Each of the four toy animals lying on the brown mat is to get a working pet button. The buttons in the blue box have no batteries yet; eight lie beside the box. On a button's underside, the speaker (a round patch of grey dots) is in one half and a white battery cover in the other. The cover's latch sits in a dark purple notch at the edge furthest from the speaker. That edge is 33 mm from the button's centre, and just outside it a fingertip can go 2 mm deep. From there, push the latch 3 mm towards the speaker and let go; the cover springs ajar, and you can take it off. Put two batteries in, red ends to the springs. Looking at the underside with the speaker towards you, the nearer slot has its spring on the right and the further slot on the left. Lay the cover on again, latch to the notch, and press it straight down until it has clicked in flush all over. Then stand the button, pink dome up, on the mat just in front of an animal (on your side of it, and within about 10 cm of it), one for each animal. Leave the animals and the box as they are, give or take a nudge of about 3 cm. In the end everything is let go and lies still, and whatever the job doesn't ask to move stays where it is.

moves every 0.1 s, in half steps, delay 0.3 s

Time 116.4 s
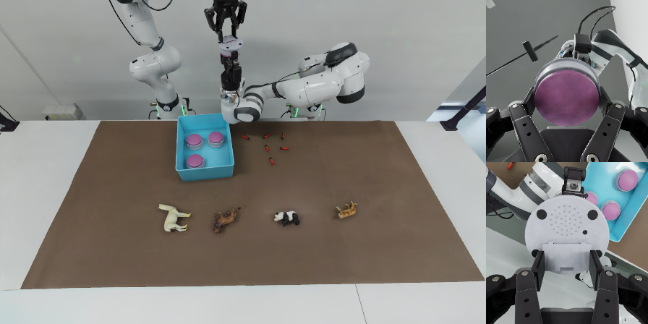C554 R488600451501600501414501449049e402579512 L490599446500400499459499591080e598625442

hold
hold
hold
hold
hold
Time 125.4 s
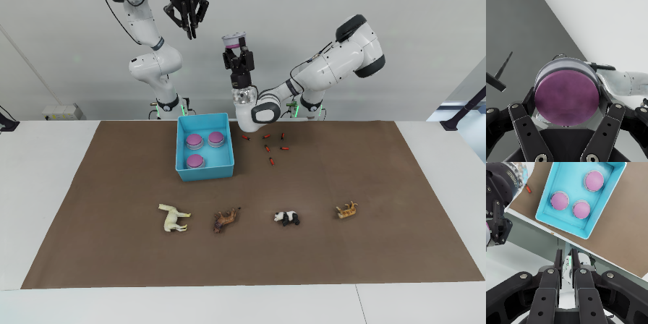C554 R461591435501600500414501449012e398579513 L494596453476412542435547560080e608604459

L542596509414462488490
L552600495412468492490
L560602485412472496490
L573606475412478498490
L581610468412482502490
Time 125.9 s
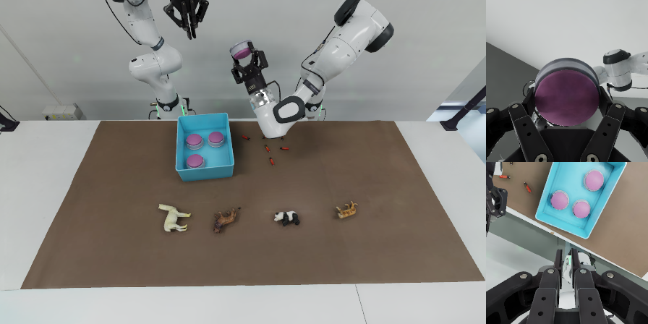C554 R461591435501600500414501449012e398579513 L499609456457441568431570517080e609593472

L589614458412486504490
L595616450412492504490
L601620438412496504490
L605622430412500504490
L612622420412506504490
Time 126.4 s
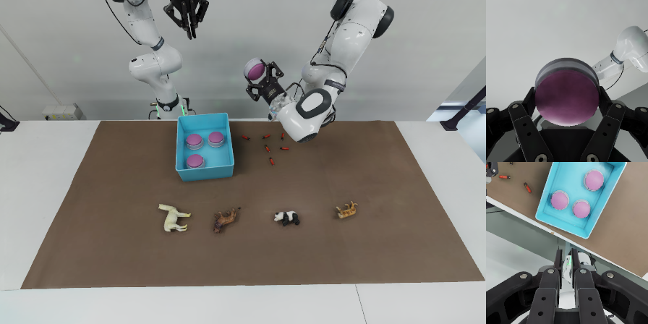C554 R461591435501600500414501449012e398579513 L514629450447489584432564465080e608588481

L616622414414510504490
R498518494500500500540 L620620408416516504490
R494536486500500500540 L624618407418520502490
R491568474500496500540 L626614403422524500490
R487596462498492500540 L628610403424528498490
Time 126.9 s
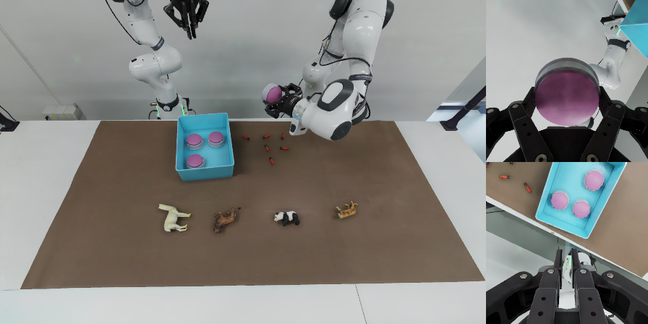C554 R461591435501600500414501449013e398579513 L531649438449531580430539440080e607586484

R477630452498480500540 L630606399426532496490
R467650449496466500534 L632602399428534495490
R459666449496458498521 L636598397430538493490
R455672453496452498508 L638596397432540489490
R455674457496450496500 L640596399434544485490
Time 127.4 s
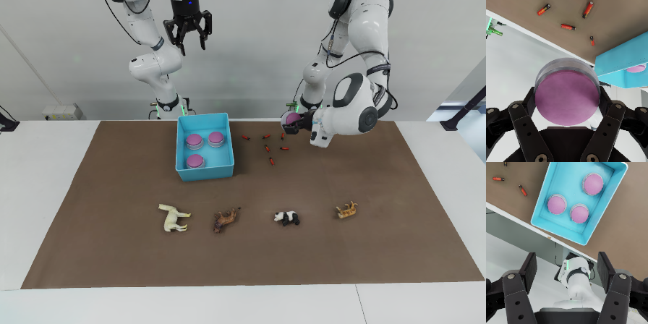C554 R462603428500600502416501446073e397579513 L552667418460568561421508439080e607585486

R455672457494450496500 L640594401436546481490
R457670457494450496500 L642592401440548477490
R459668457494448498500 L644588403445548473490
R461668459496448498500 L644588403451548473490
R467670459496448498500 L642588405457546473490
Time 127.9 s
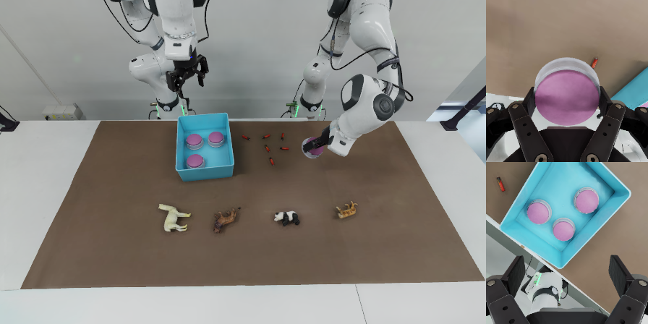C554 R457634415500600502433501426087e395579514 L574681395477592530409491458080e606585488

R473674461496450498500 L628596419468538479490e547520459
R477678464498450498500 L609608428478530486490e563530441
R481666474498456500500 L579620448492522494490
R482650482498460500500 L551628463500518500490
R486626490498472500500 L522624478504514504490
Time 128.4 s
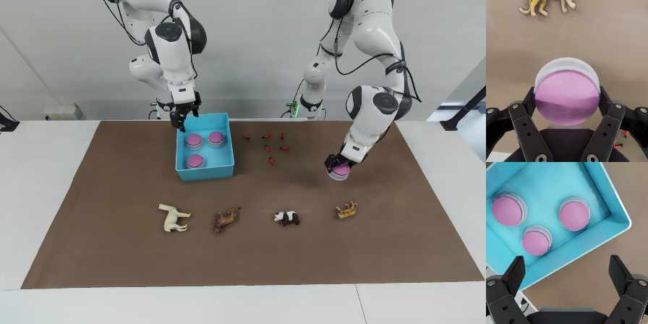C554 R452664407500600500458500409087e396579510 L600691375499600501402500482080e609585487

R490604496498480498500 L506614486504512504490
R490584500498488498500 L498598492504510504490
R490570502496492498500 L496586496502508502490
R488546502496494498500 L496566498502506500490
R488528502498494498500 L498552500502506500490
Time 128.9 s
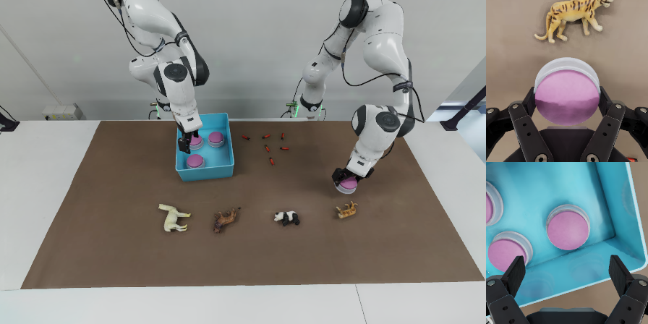C554 R451690403499600501475501403087e400579502 L609706369501600498401501487080e617590480

R488514502498494498500 L498544504504506500490
R488508500496494498500 L500540504504506500490
R488508500496494498500 L500540504504506500490
R488508500496496498500 L500540504504506500490
R488508502 L498538504502506500490
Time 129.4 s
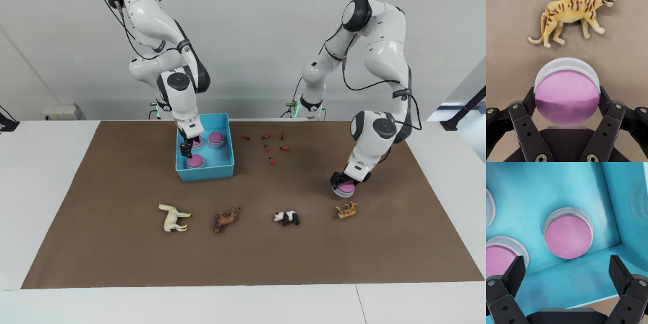C554 R451696404499600501476501403087e402580499 L609711369501600498401500487080e619592477

R490504504 L496530502
R494500504 L498516500
R496496504 L500504500
R498492504 L502494500
R498492504 L502490500
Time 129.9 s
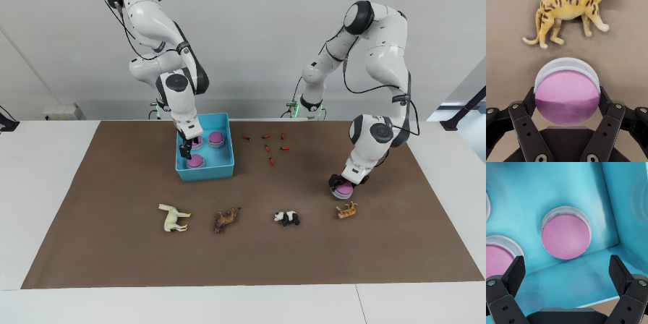C554 R449698403500600500477500403087e401580499 L609716369501600499400501490080e621593474

R498492504 L502490502
R498494504 L502490502
L502490502
L502492502
L502494504
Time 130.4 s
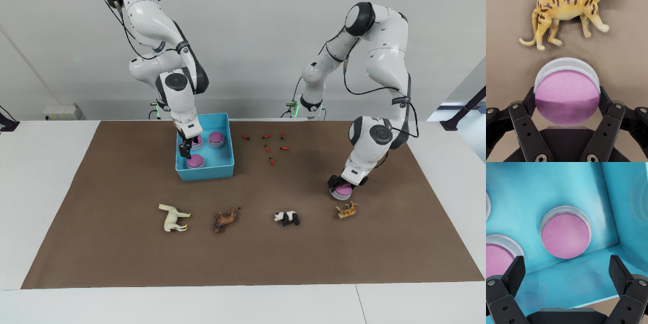C554 R449697403500600499478499403087e401580500 L608717369500600499400500490080e622594474

L502496504
L500500506
L500502506
L500504506
L500504506
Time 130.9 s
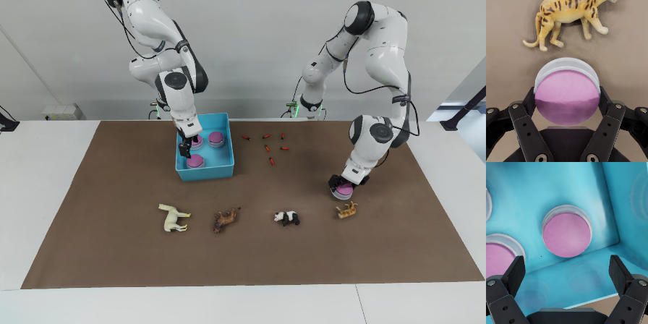C554 R449697404500600499478499403087e401580501 L609715368501600498400501491079e621594474

L500502506
L500502504
hold
hold
hold
hold
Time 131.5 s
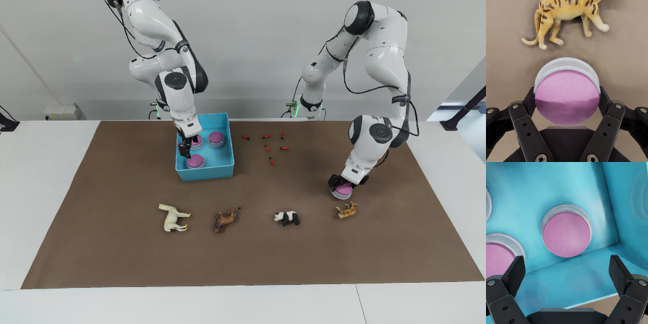C554 R449697404500600499478499403087e401580500 L609716369501600499400501491079e621594474

R502524498502496500500 L500510500
R502546498502492500500 L500522500
R502572498502486500500 L502528500
R506590494500484500500 L502532496
R506592490500486498500 L500534492
R508586488498490498500 L498534488
R508572488498494498500 L494532484
R508560488 L494532484
R508540490 L494526482
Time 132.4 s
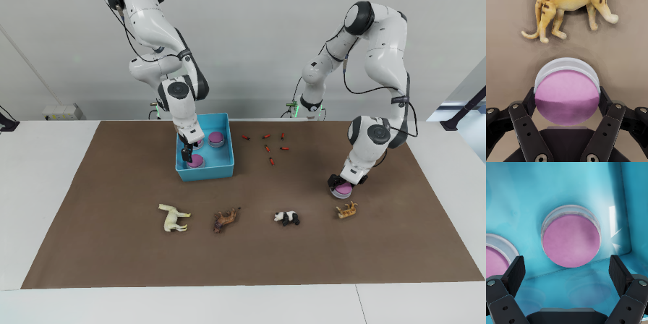C554 R448709405499600500485500401087e404580496 L610719371502600500401502490079e621594474

R508526490 L494522484
R508514490 L494520484
R508510492 L496518482
R508510492 L496518482
R508510492 L494516484
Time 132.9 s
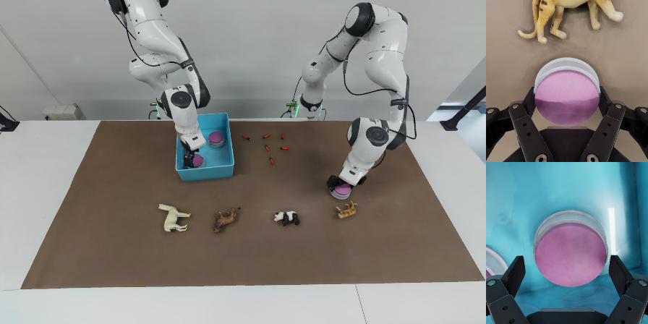C554 R448715405499600500486500401087e406582491 L609720371502600500400502490079e622594473

R506518494 L494516486
R506526496 L496512488
R504530498 L498506490
R504530500 L498504490
R504522500 L498504490
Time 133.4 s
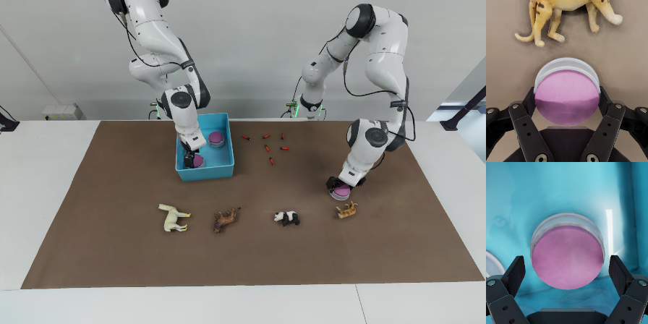C554 R449716404499600499487499401087e407582490 L609722370502600499400501490080e622595472

R504514500 L498504492
R504506500 L498504494
R504502500 L500504498
R504500500 L500504500
R504500500 L500504502
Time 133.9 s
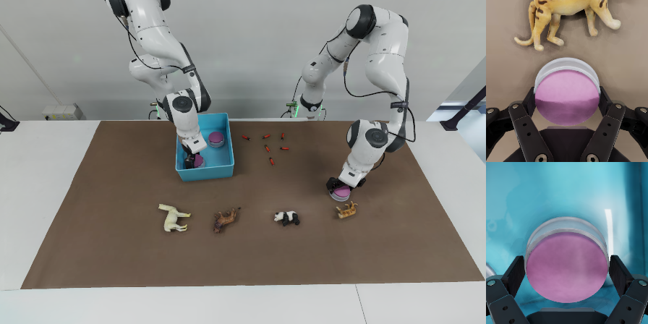C554 R449720404499600499487499401087e408583488 L609722369501600499400501491080e622596472

L500504502
L500504502
L500504502
L500504502
L500504502
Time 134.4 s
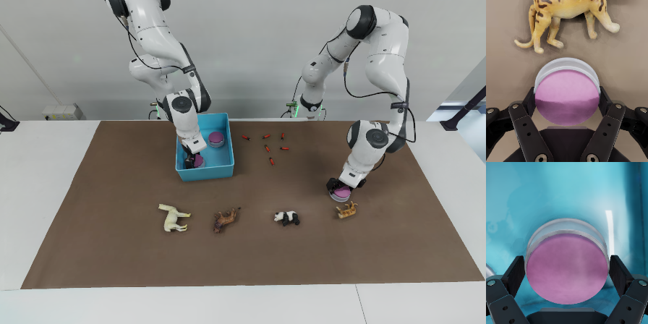C554 R449720404500600499486499401087e408583488 L609722369501600498400501490080e623596472

R500500500500500500460 L500504502502500500514
R500500500500500500460 L500504502502500500508
R500500500500500500460 L500504502502500500508
R500500500500500500460 L500504502502500500505
R500500500500500500460
